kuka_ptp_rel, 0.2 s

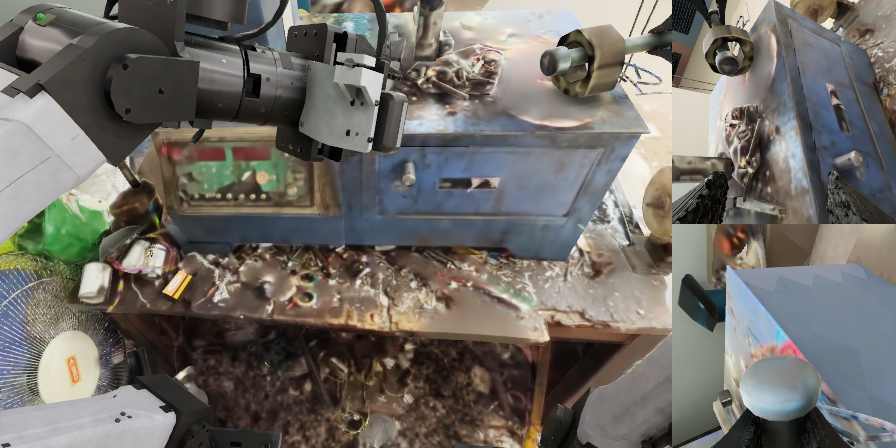R joints -31 94 97 -49 -39 56, 420 -333 301, 79 27 -56, -53 -19 -83, 19. L joints -28 61 70 -39 28 82, 242 -9 332, 45 -78 -44, -55 15 -82, 52. Camera -97 -4 564, 64 9 -76, 8 -100 -5

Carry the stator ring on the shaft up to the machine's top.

R: PTP_REL {A1 -0.01, A2 -0.05, A3 -0.06, A4 -0.01, A5 0.00, A6 -0.01}
R: GRIP(0.0)
L: GRIP(52.2)
